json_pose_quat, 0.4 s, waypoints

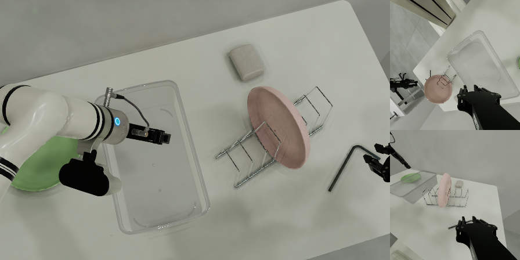R 256 -418 127, 64 26 -72, 38 -93 0, 29. L 417 -3 203, 4 -48 -88, 60 72 -37, 28. Camera 116 27 1022, 33 -12 -94, -33 -94 0
{"right": {"position": [0.256, -0.418, 0.127], "rotation": [0.074, -0.910, -0.177, -0.368], "gripper": 0.029}, "left": {"position": [0.417, -0.003, 0.203], "rotation": [0.097, 0.299, 0.921, -0.230], "gripper": 0.028}}

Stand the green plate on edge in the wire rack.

{"right": {"gripper": 0.030}, "left": {"position": [0.434, 0.108, 0.186], "rotation": [0.108, 0.463, 0.879, -0.049]}}
